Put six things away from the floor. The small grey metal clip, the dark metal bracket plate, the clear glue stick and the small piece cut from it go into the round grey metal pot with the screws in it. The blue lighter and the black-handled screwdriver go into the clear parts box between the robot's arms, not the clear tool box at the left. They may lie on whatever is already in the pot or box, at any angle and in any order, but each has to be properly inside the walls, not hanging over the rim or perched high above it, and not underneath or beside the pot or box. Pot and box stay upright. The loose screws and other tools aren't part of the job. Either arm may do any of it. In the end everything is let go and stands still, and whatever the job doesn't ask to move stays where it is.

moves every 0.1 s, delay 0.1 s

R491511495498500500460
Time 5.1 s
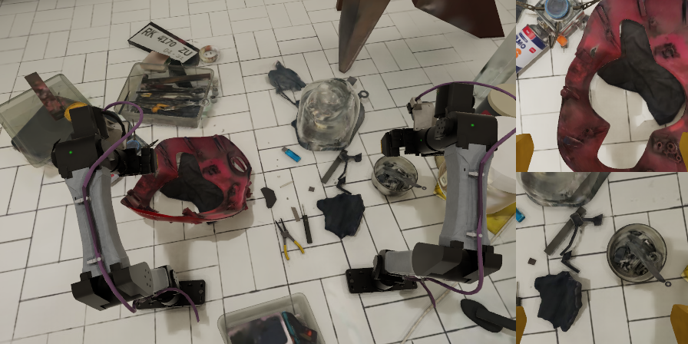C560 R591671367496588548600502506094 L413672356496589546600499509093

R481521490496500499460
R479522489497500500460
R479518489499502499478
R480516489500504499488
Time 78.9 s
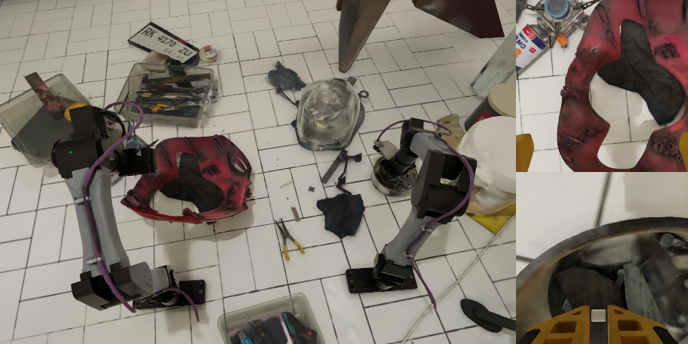C560 R604741383494599511591502541008 L413672356496589546600500509093

R497493515507497503500
R497492515507497503500
R497492515507498503500
R498493513506498503500
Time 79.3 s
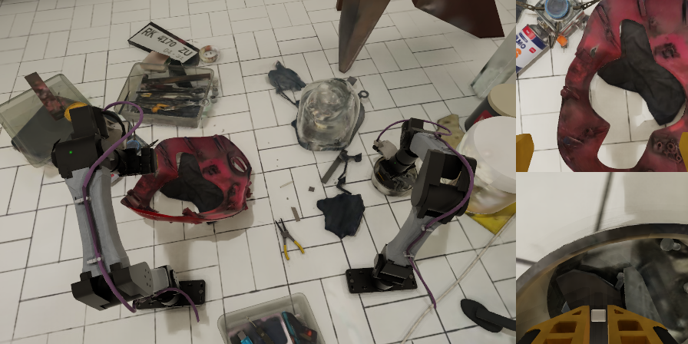C560 R604741384493599512591502542008 L413672356496589546600500509093

R499493511505499502500
R500493509504499501500
R501494507503500500500
R501495505
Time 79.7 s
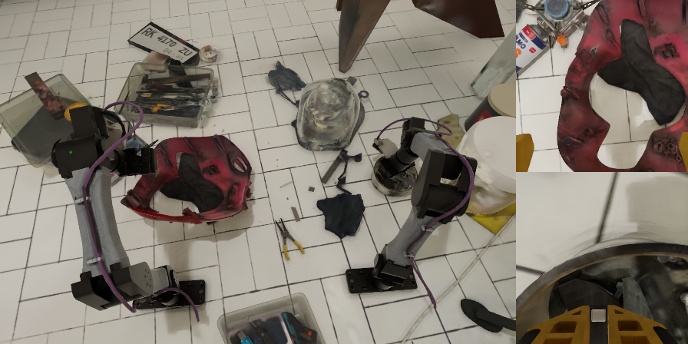C560 R604740386490598515590502544008 L413672356496589546600500509093

R501497502
R501498501
R501498500
hold
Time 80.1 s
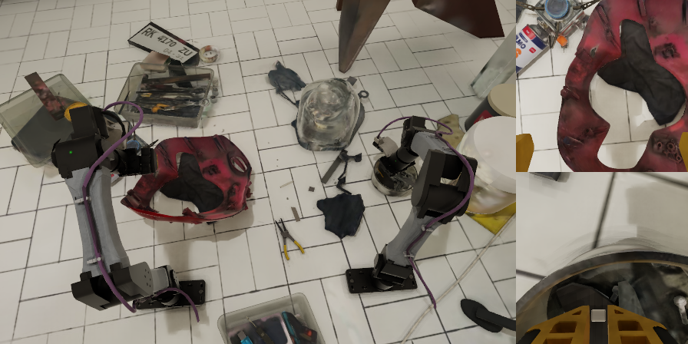C560 R604740387490598516590502544008 L413672356496589546600500509093

hold
hold
R501499499500500500514
R501499499500500500511
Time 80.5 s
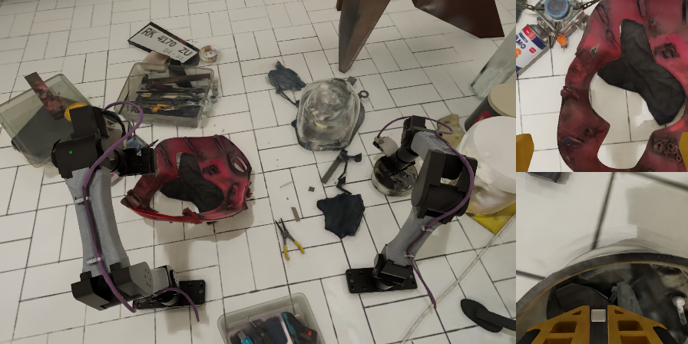C560 R604739387490598516590502544010 L413672356496589546600500509093

R500499499500500500507
hold
hold
hold
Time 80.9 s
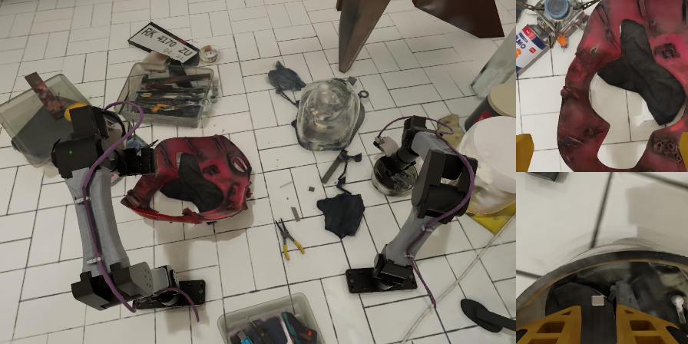C560 R604739387490598517590502543019 L413672356496589546600500509093

R499484500499502499500
R499468499499505499500
R493449494498510498500
R487439483495516498500
R476452470493517498500
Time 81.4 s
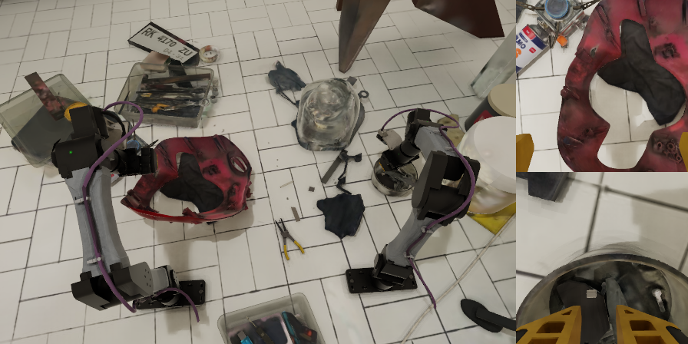C560 R604730390492598520592500539019 L413672356496589546600500509093

R468471461490518498500
R468489456488517498500
R466502459487518498500
R465507463488518497500
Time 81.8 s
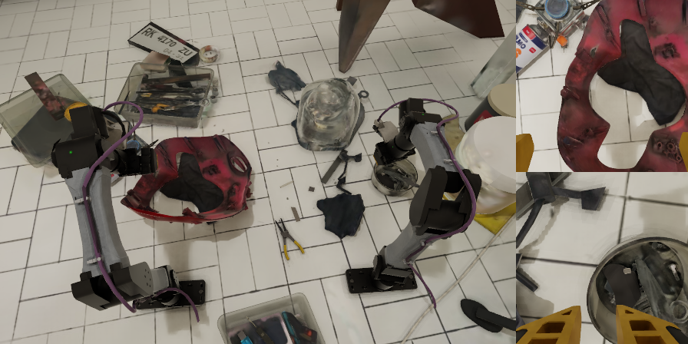C560 R593717384493598520596501529019 L413672356496589546600500509093

R464507469490518497500
R464505474491519496500
R465504478492520496500
R466504480492520495500
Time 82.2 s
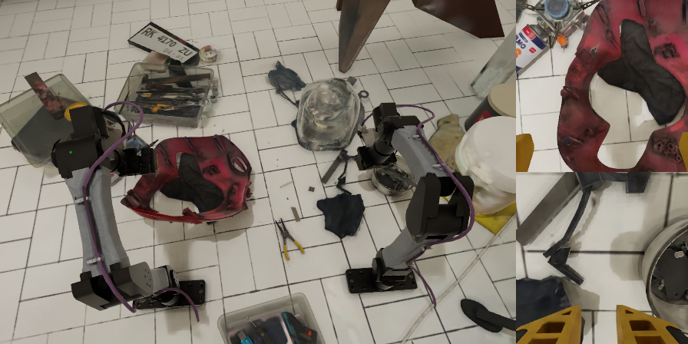C560 R578718379494599514598503518019 L413672356496589546600500509093

R466503483493520495500
R466503487493520495500
R466503492493520495500
R466508494492520495500
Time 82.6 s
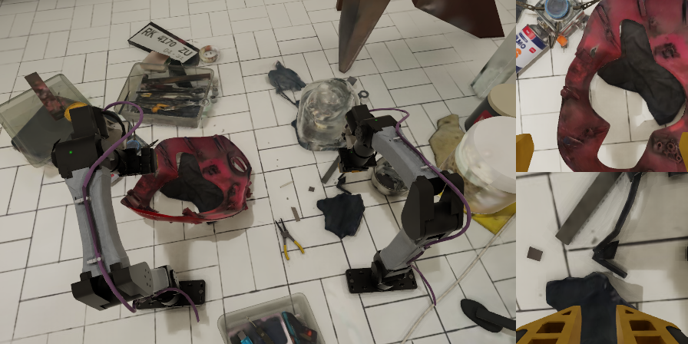C560 R564717376495599511600505505019 L413672356496589546600500509093

R466513493492520494500
R468515491492519494500
R471522492493519494500
R475529493493519494500
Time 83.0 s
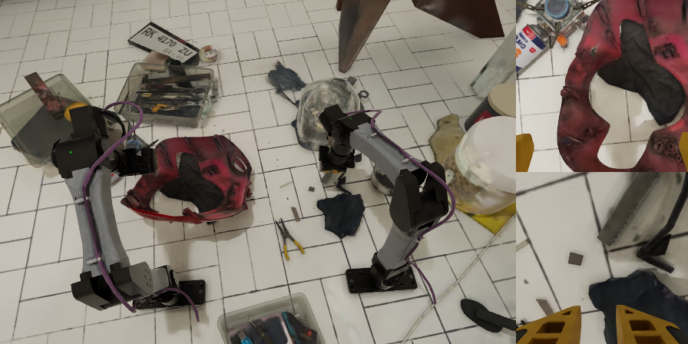C560 R549719376495600507599506492019 L413672356496589546600500509093

R479532495493518494500
R485526499496514494500
R491524503499512496500
R495523504500510497500
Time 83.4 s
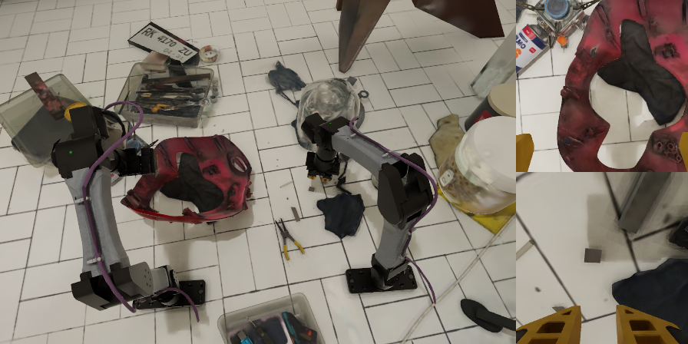C560 R542727374498600500598502479019 L413672356496589546600500509093

R498525503500509497500
R500529499498507496500
R501529496497506495500
R501527495497505495500
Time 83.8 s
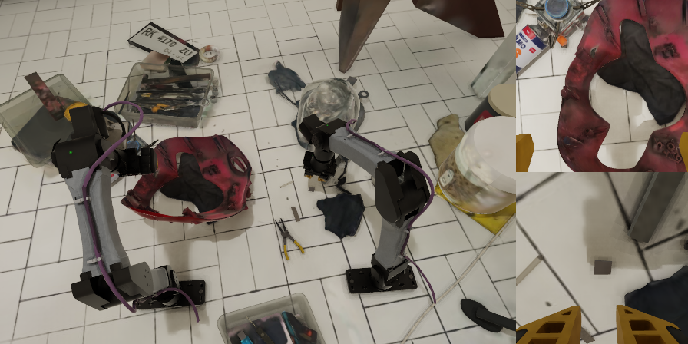C560 R540730376497600502596504472019 L413672356496589546600500509093

R501525494497504495500
R502525493497504495500
R503525493496504495500
R503524493496503495500
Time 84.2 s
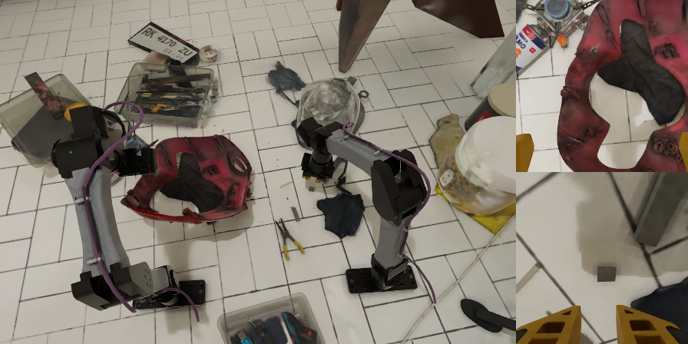C560 R540733376497600502595504469019 L413672356496589546600500509093

R503521493496503495500
R504518492497502495500
R504517492497502495500
R505516491496501495500
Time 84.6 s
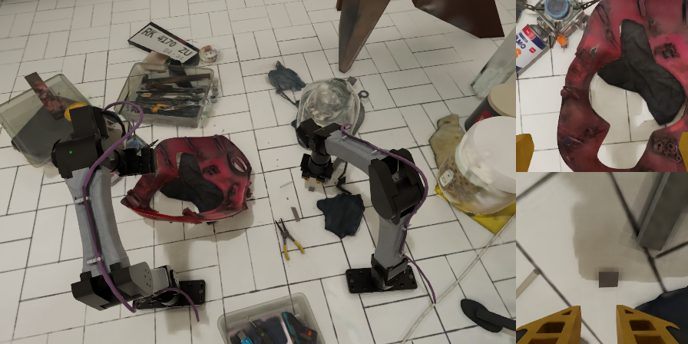C560 R539735377497600502595504468019 L413672356496589546600500509093

R505515492496501495500
R505515492496501495500
R505514492497501495500
R504509495498501496500
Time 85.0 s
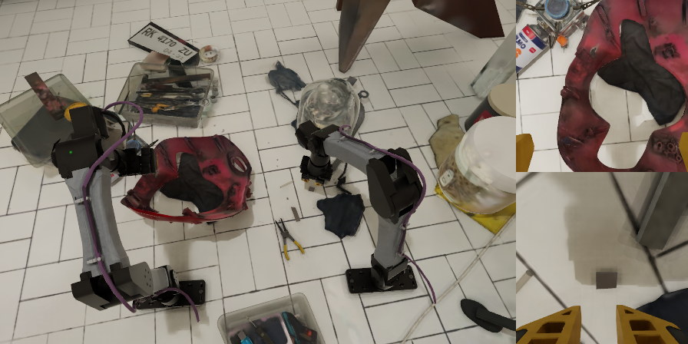C560 R539737375498600500595502467019 L413672356496589546600500509093

R503503499
R503500502
R503499502
R502499502
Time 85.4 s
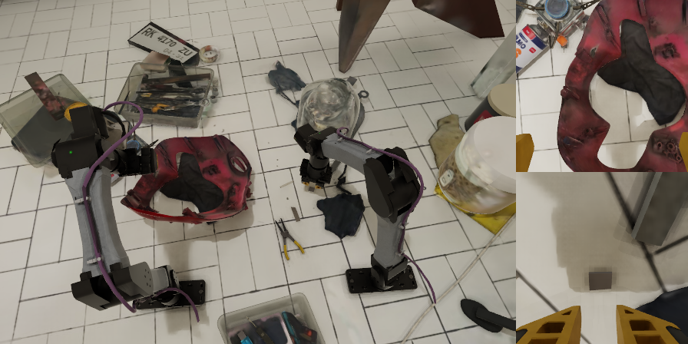C560 R540739374500600498594499467019 L413672356496589546600500509093

hold
hold
hold
hold
R500506501500500501517
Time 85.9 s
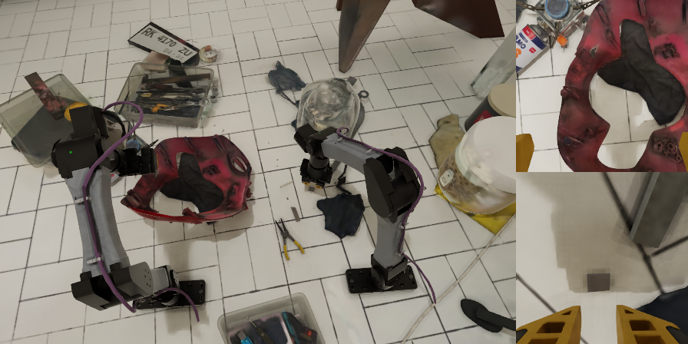C560 R540739374501600499594498467019 L413672356496589546600500509093

R500511501500500501517
R500515501500500501510
R500517499
R500515500
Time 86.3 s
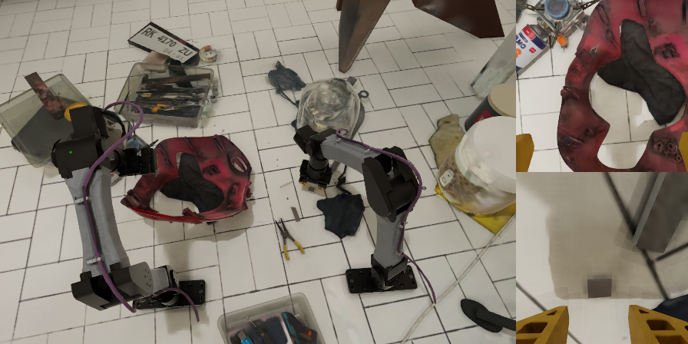C560 R540742375501600499594498467036 L413672356496589546600500509093

R499513500
R499510501
R500510500
R500511500
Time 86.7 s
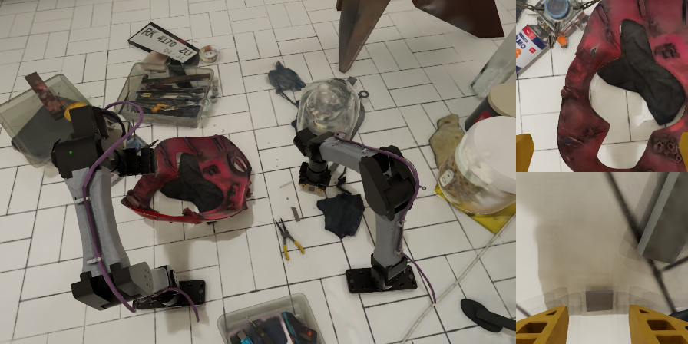C560 R540745375501600499594498467036 L413672356496589546600500509093

R500510499
R500508499
R500505499
R500503498
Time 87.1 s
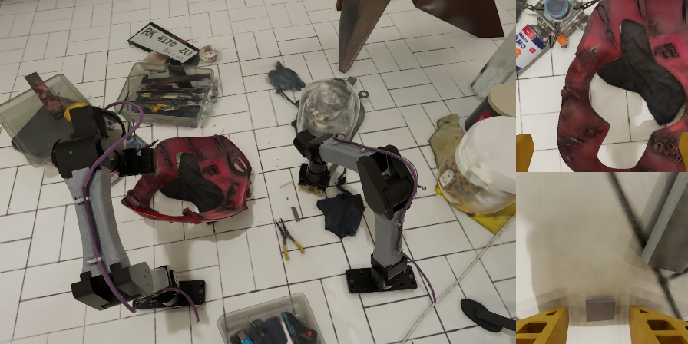C560 R540747375501600499594499467036 L413672356496589546600500509093

R500503498
R500503498
R500502498
hold
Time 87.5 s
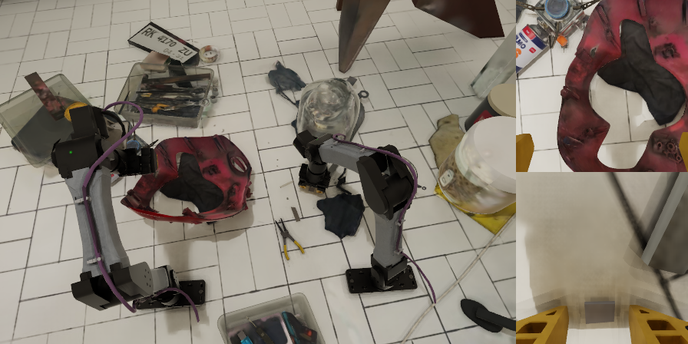C560 R540747375501600499594499467036 L413672356496589546600500509093

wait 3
R500501499500499500495
R500501499500499500495
R500501499500499500492
R502501498500500499492
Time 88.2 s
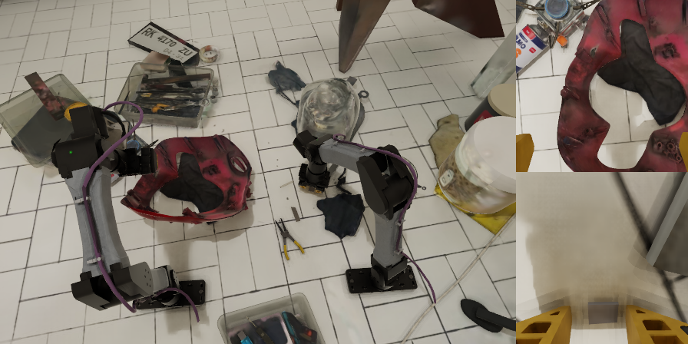C560 R540747375500600499594500467031 L413672356496589546600500509093

R503501498500500499492
R503501498499500498492
R503501498499500498492
R502501498499500499492
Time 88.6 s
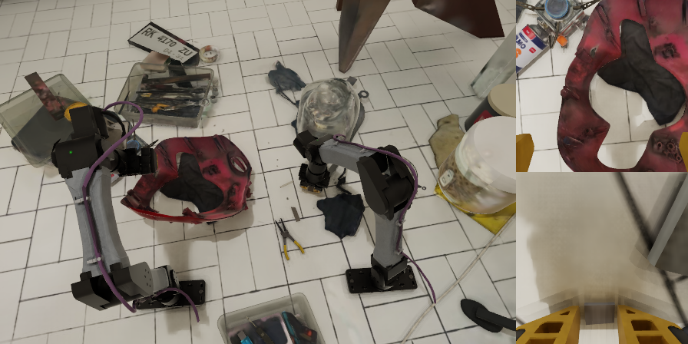C560 R539747375499600500594500467020 L413672356496589546600500509093

R502501498499500499492
R502501498499500499495
R502501498499500499495
R502501498499499499506
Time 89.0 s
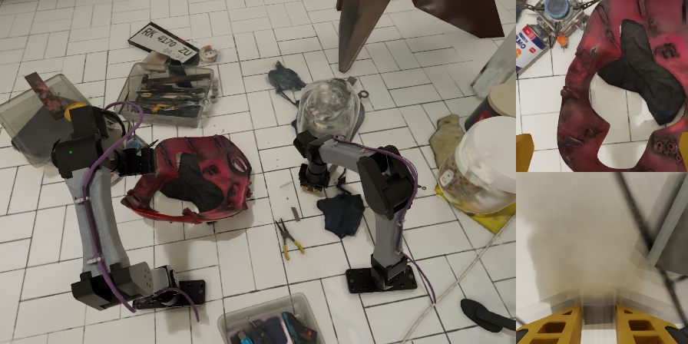C560 R539747375499600500594500467018 L413672356496589546600500509093

R502501498
R502501498
R502501498
R503483498499503499500
R504465498499506499500
R516446498499511499500
R526428500501516500500
R536429503504518501500
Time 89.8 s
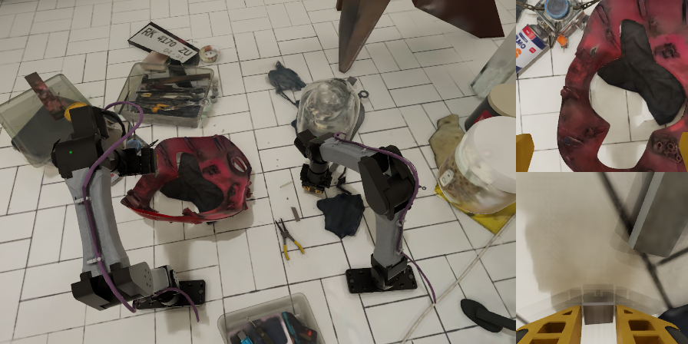C560 R542743373502600495593497464018 L413672356496589546600500509093

R541441501504517501500
R543457497502515500500
R531471496500511499500
R533478494500510499500
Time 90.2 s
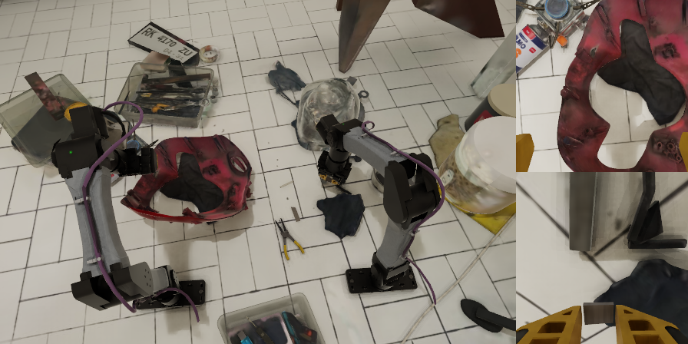C560 R554729374500600498586499449018 L413672356496589546600500509093

R537482493501510500500
R544482493502511500500
R535481497503509500500
R533482499503507500500
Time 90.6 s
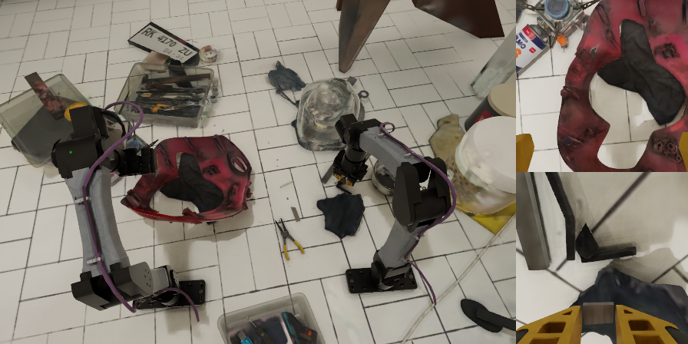C560 R566729372500600496579497439018 L413672356496589546600500509093

R535484499503507500500
R542485498503508500500
R535484499503507500500
R533483503504506500500
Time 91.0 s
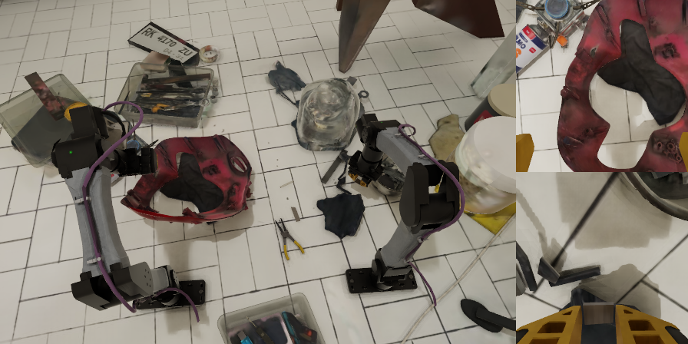C560 R578728372500600495573497431018 L413672356496589546600500509093

R534484505504506500500
R540484507504508500500
R533484507504507500500
R530488513504506499500
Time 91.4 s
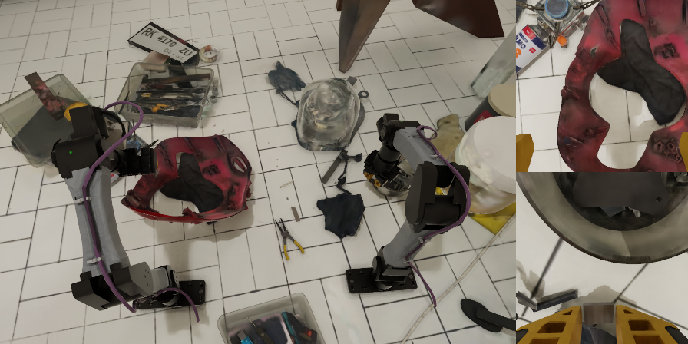C560 R590728371499600496566497425018 L413672356496589546600500509093

R529493521504506499500
R533496526503508499500
R528497523503507499500
R518502518504505499500
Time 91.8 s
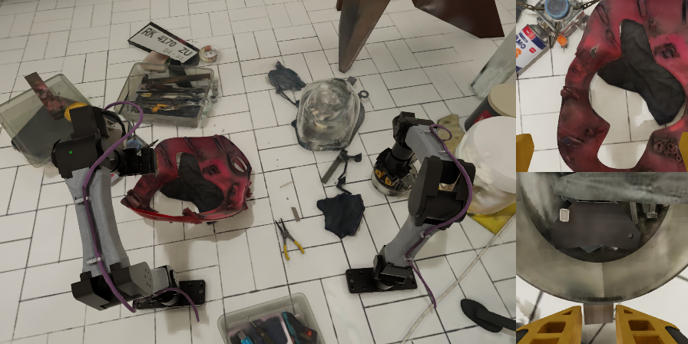C560 R599730374499600495559496419018 L413672356496589546600500509093

R509504515505503499500
R507508516506503498500
R506511514505504499500
R505511512504504499500
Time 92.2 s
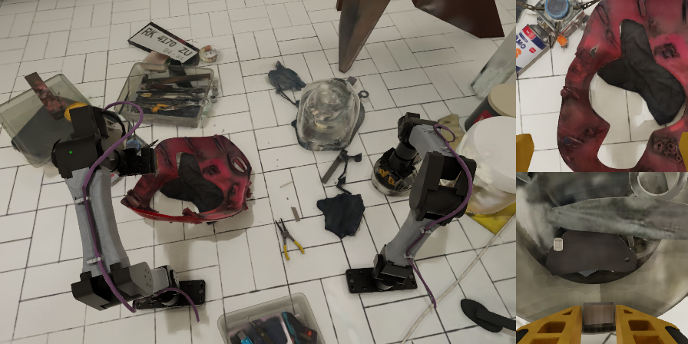C560 R602733376499600495557497418018 L413672356496589546600500509093

R505507512504504499500
R506505512505505499500
R506504511504505499500
R506504510504506499500
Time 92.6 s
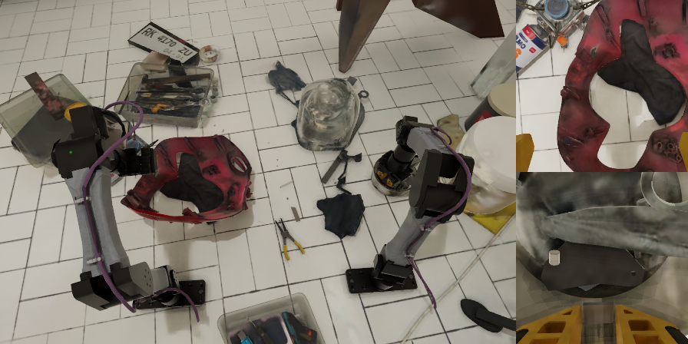C560 R602737376499600495556497417018 L413672356496589546600500509093

R505504510504506499500
R505502509504505499500
R504499510504504499500
R504497510504504499500
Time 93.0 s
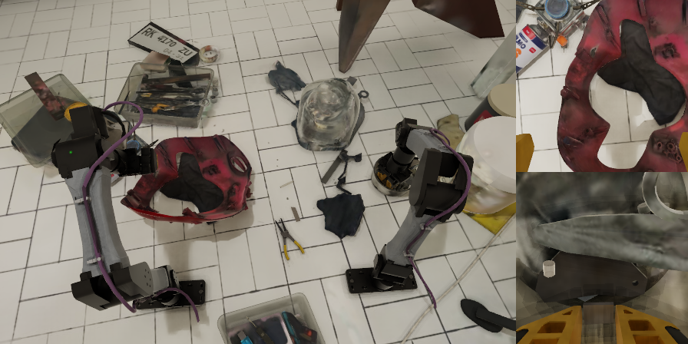C560 R603740377499600496555497416018 L413672356496589546600500509093

R504496509503504499500
R504496508503504499500
R504496508503504499500
R504495508503503499500
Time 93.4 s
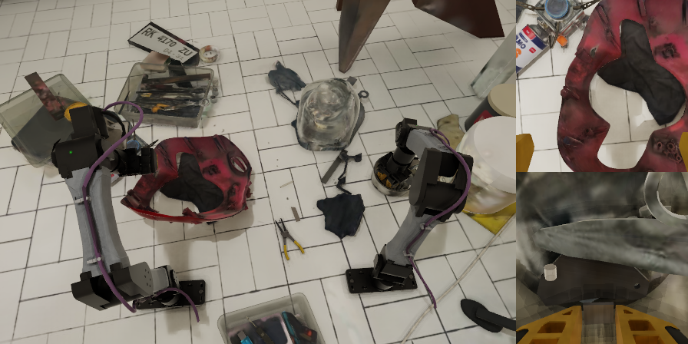C560 R603740377499600496554497416018 L413672356496589546600500509093

R503496507503502499500
R502496506
R502496506
R501496505
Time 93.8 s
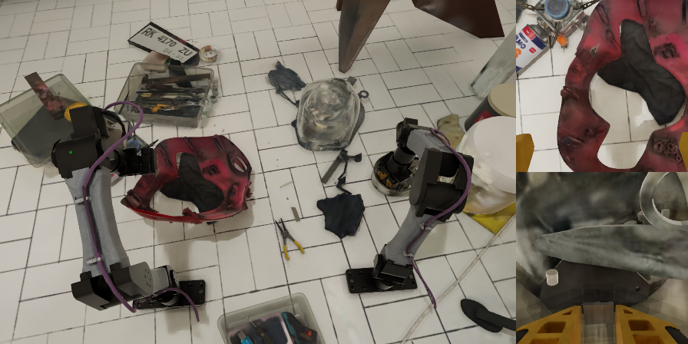C560 R603740378499600497552498414018 L413672356496589546600500509093

R501496504
R501498502
hold
hold
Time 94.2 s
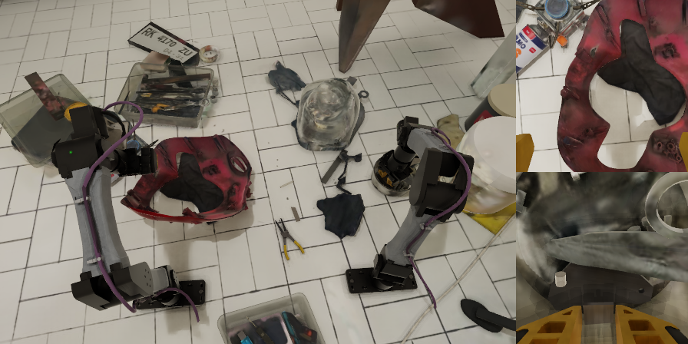C560 R604739379500600499551499414018 L413672356496589546600500509093

hold
R500499499500500500514
R500499500500500500512
R500499499500500500507
hold
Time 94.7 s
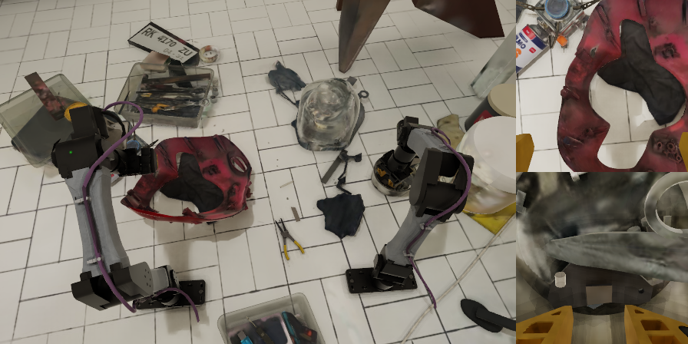C560 R604739379500600499551499414031 L413672356496589546600500509093

hold
hold
R499484499
R498468499500499500500
R490449497
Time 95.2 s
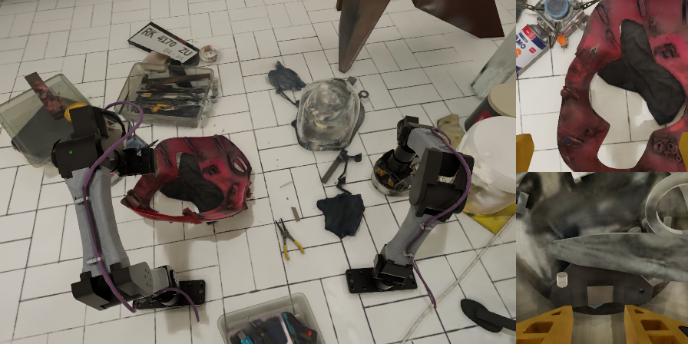C560 R604738380500600500551500414031 L413672356496589546600500509093

R482437492498498500500
R469444484497497501500
R459457479495497501500
R455472475493498501500
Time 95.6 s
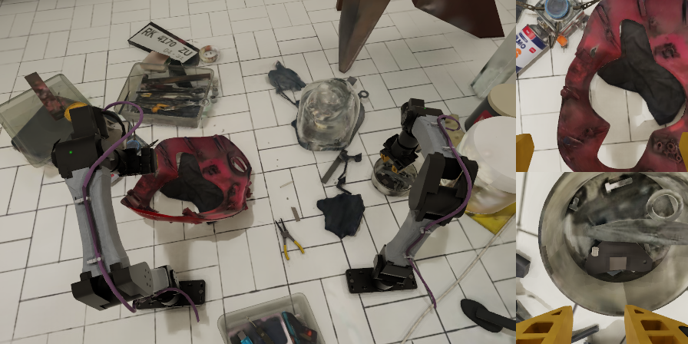C560 R601722383501600504553503415031 L413672356496589546600500509093

R455483477493499501500
R455488480495500501500
R455490482497501501500
R454491484
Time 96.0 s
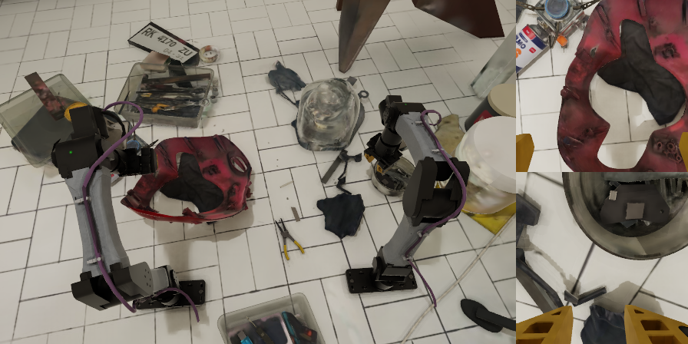C560 R586718380500600500557500418031 L413672356496589546600500509093

R454493485498502500500
R455494485
R455494487498501500500
R456495489
